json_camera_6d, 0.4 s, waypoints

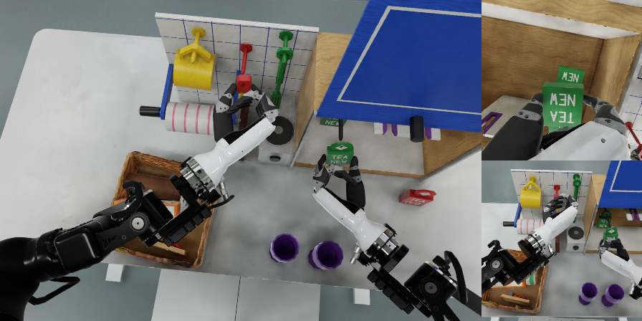R 185 -3 686, 16 -88 44, -98 -8 21, 45, tips -3 134 203, -1 182 211, -20 118 166, -41 124 160, -62 131 156. L 5 -120 603, 0 -92 38, 100 2 5, 23, tips 13 121 201, 14 164 216, 27 115 170, 49 119 164, 70 124 158. Camera 757, 1 -32 -95
{"right": {"position": [0.185, -0.003, 0.686], "rotation": [0.149, 0.463, 0.874, -0.975, -0.077, 0.207], "gripper": 0.045, "thumb": [-0.003, 0.134, 0.203], "index": [-0.001, 0.182, 0.211], "middle": [-0.020, 0.118, 0.166], "ring": [-0.041, 0.124, 0.160], "little": [-0.062, 0.131, 0.156]}, "left": {"position": [0.005, -0.120, 0.603], "rotation": [0.051, -0.381, -0.923, 0.999, 0.017, 0.049], "gripper": 0.023, "thumb": [0.013, 0.121, 0.201], "index": [0.014, 0.164, 0.216], "middle": [0.027, 0.115, 0.170], "ring": [0.049, 0.119, 0.164], "little": [0.070, 0.124, 0.158]}}

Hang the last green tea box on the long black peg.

{"right": {"position": [0.183, -0.002, 0.687], "rotation": [0.147, 0.465, 0.873, -0.976, -0.074, 0.203], "gripper": 0.000, "thumb": [-0.003, 0.134, 0.203], "index": [-0.001, 0.182, 0.211], "middle": [-0.019, 0.118, 0.166], "ring": [-0.041, 0.124, 0.160], "little": [-0.062, 0.131, 0.156]}, "left": {"position": [0.003, -0.128, 0.612], "rotation": [0.033, -0.402, -0.915, 0.999, -0.019, 0.044], "gripper": 0.000, "thumb": [0.013, 0.121, 0.201], "index": [0.014, 0.164, 0.216], "middle": [0.027, 0.115, 0.170], "ring": [0.049, 0.119, 0.164], "little": [0.070, 0.124, 0.158]}}
